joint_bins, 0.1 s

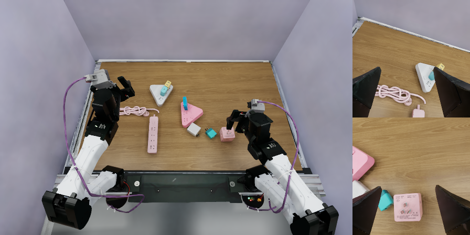R joints 17 36 26 -14 11 17, 265 -244 148, 90 9 -43, 2 -98 -18, 82. L joints -14 52 47 1 -19 -17, 348 276 300, 99 11 -9, 13 -95 27, 82. Camera -155 34 940, 48 0 -88, 0 -100 0

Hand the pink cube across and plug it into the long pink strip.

138 127 127 121 136 131 255 128 128 128 128 128 128 255
